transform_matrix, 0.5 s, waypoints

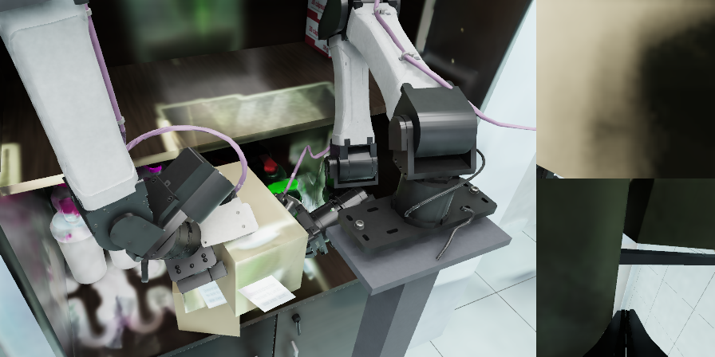R 173 -198 263, 0 91 -40, 23 -39 -89, 0. L 171 -71 353, 56 -39 -73, -82 -9 -57, 85. Camera -287 29 830, 72 -33 -61, -40 -92 3
right matrix: 0.973 0.232 -0.003 0.173 0.096 -0.392 0.915 -0.198 0.211 -0.890 -0.404 0.263; gripper: 0.000
left matrix: -0.161 -0.816 0.555 0.171 -0.916 -0.086 -0.393 -0.071 0.368 -0.572 -0.733 0.353; gripper: 0.085

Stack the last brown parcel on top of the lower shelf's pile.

right matrix: 0.977 0.202 0.070 0.240 -0.016 -0.256 0.966 -0.176 0.214 -0.945 -0.247 0.285
left matrix: -0.280 -0.796 0.537 0.228 -0.828 -0.083 -0.555 -0.102 0.486 -0.600 -0.635 0.363; gripper: 0.084
